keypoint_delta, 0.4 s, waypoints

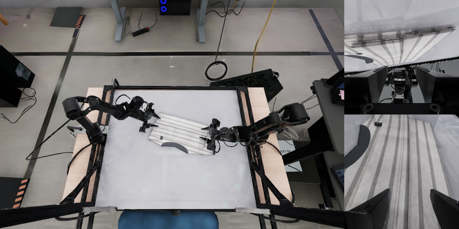R 179 977 327, -78 55 29, 24 -16 96, 45. L -86 972 398, 83 54 -13, 24 -13 96, 45. Camera 1035, 0 91 42, 100 0 0

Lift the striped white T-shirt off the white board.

R501518500500501500500501500 L499519499499501496502500504
